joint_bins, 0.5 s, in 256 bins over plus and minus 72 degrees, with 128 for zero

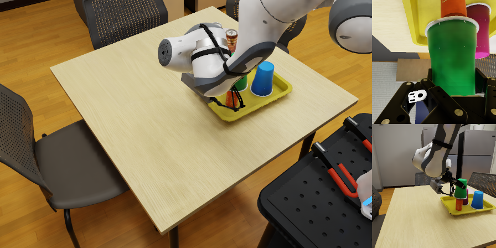R joints 49 36 -29 -109 -38 110 132, 556 30 178, -1 -83 -56, 100 0 -1, 67. Camera 2 669 836, 53 -40 -75, -61 -79 -1

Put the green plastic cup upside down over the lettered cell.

125 142 131 134 130 133 134 193
